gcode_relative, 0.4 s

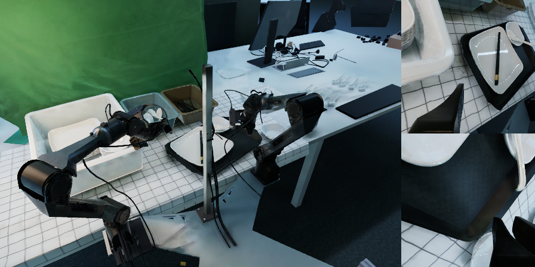R 213 -364 92, 44 -31 -84, 74 -42 53, 21. L 176 83 209, 47 -54 -70, -26 -84 47, 100. Camera -569 300 772, 72 -38 -59, -47 -88 0

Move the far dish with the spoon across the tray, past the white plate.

T1 G91 G1 X42.7 Y50.9 Z-12.0 A2.2 B2.7 C20.3 S21.8
T2 G91 G1 X-13.4 Y-97.9 Z-43.5 A10.5 B14.7 C12.1 S99.8
